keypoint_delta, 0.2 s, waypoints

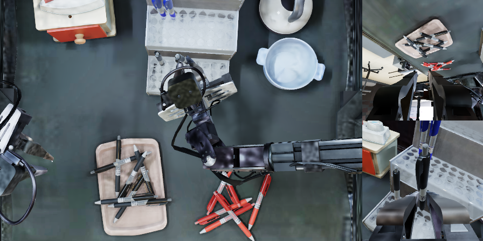R 14 704 130, -26 39 88, 90 -23 36, 9. L -240 643 -62, 54 78 -32, 51 1 86, 15. Camera 852, 1 100 2, 100 -1 0

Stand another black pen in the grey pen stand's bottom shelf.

R496500505506501501491509494 L500500500498500497502500504
